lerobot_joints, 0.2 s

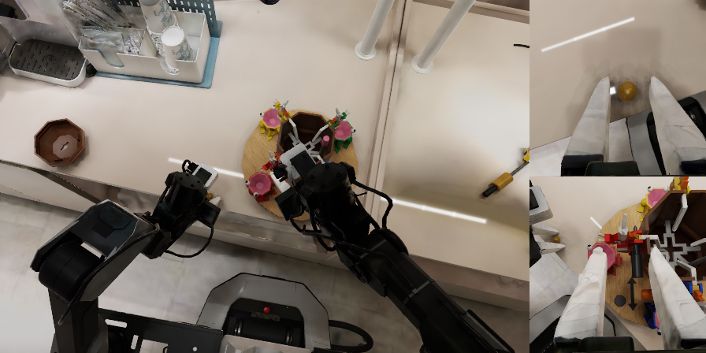R joints 44 116 -90 12 -3 -5, 383 25 230, 57 51 -64, 69 -72 4, 32. L joints -22 120 -35 -34 0 0, 358 188 15, 52 -21 -83, -37 -93 0, 33. Camera 164 24 935, 27 5 -96, 17 -99 0
{"right_j1.pos": 44.0, "right_j2.pos": 115.5, "right_j3.pos": -89.6, "right_j4.pos": 11.9, "right_j5.pos": -3.1, "right_j6.pos": -5.0, "right_grip.pos": 32, "left_j1.pos": -21.8, "left_j2.pos": 119.9, "left_j3.pos": -34.5, "left_j4.pos": -33.7, "left_j5.pos": 0.0, "left_j6.pos": 0.0, "left_grip.pos": 34}

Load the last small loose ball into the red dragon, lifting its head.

{"right_j1.pos": 44.0, "right_j2.pos": 115.5, "right_j3.pos": -89.6, "right_j4.pos": 11.9, "right_j5.pos": -3.1, "right_j6.pos": -5.0, "right_grip.pos": 32, "left_j1.pos": -21.8, "left_j2.pos": 119.9, "left_j3.pos": -34.6, "left_j4.pos": -33.7, "left_j5.pos": 0.0, "left_j6.pos": 0.0, "left_grip.pos": 0}
